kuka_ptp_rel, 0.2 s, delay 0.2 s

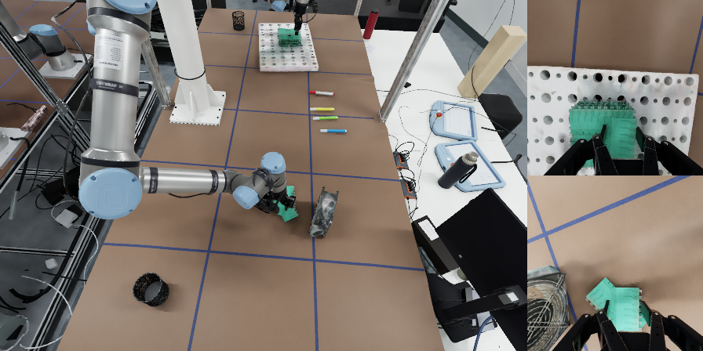R joints 54 -96 90 -46 121 157, 456 -601 31, 12 5 -99, -94 32 -10, 65. L joints -69 -96 -89 -102 -138 -35, 516 631 120, -10 -8 -99, 11 -99 7, 60. Camera 419 -1140 1004, -3 57 -82, 100 7 1

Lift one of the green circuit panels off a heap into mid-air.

R: PTP_REL {A1 -0.14, A2 0.08, A3 -0.29, A4 0.27, A5 -0.08, A6 0.12}
R: GRIP(65.2)
L: PTP_REL {A1 0.06, A2 -0.20, A3 0.42, A4 -0.28, A5 0.02, A6 -0.08}
L: GRIP(26.4)
